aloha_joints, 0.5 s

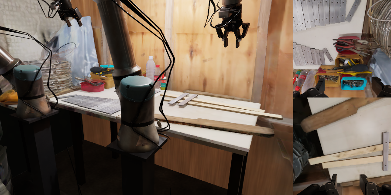R joints 43 -102 105 -108 -79 -33, 449 -523 344, 31 -6 -95, 22 98 1, 46. L joints 73 -127 111 -103 -82 -16, 374 366 438, 49 -1 -87, -1 100 -1, 88. Camera -571 -664 385, 83 47 -29, 49 -87 0
[1.271, -2.209, 1.938, -1.801, -1.429, -0.280, 1.00, 0.750, -1.788, 1.836, -1.884, -1.385, -0.578, 0.53]

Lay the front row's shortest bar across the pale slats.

[1.271, -2.209, 1.938, -1.801, -1.429, -0.280, 1.00, 0.703, -1.821, 1.821, -1.858, -1.364, -0.612, 0.52]
